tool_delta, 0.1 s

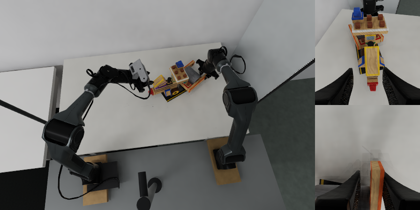R 249 870 524, -3 100 3, 68 4 -73, 33. L -56 709 415, 71 64 30, 36 3 -93, 49. Camera 908, -2 93 37, 100 2 0

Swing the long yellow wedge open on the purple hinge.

R509501500500500500501 L499502505498500498501
